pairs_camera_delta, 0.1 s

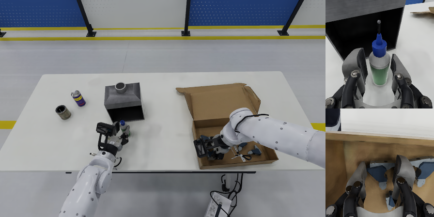R 201 199 787, -32 60 74, -17 -80 57, 47. L -175 79 796, 28 -71 65, 96 22 -17, 42. Camera 774, -2 -58 -81

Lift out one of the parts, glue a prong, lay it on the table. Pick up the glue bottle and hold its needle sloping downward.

R: position x=+0 y=+1 z=+0 rotation rx=+0.0 ry=+0.0 rz=-0.1 grip=-44 | L: position x=+0 y=-1 z=-1 rotation rx=-0.1 ry=+0.0 rz=+0.0 grip=-42
